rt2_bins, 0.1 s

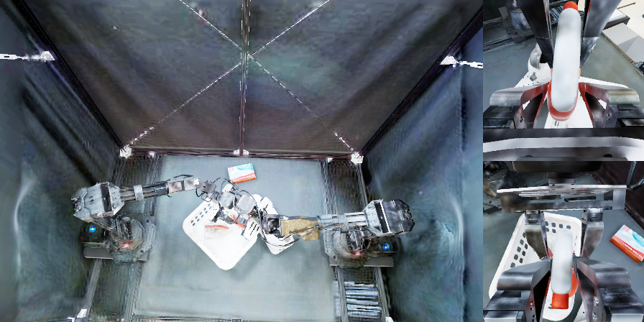R 41 -1 282, 35 61 -71, 87 -50 0, 19. L 48 6 231, -38 -70 -60, -88 47 0, 39. Camera -235 6 1261, 45 -1 -89, 3 -100 2

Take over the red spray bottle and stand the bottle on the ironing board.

0 128 128 128 128 128 128 255 128 128 128 128 128 128 255
